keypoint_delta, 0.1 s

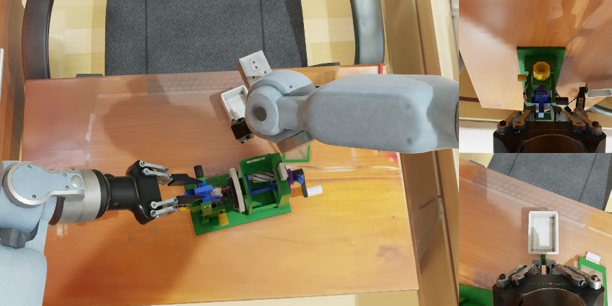R 37 1073 392, -11 97 23, 91 1 41, 8. L -50 985 258, 77 60 19, -24 0 97, 24. Camera 1099, 0 95 31, 100 0 0

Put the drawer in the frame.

R499477500507500505493500498 L500500500499500504501500496
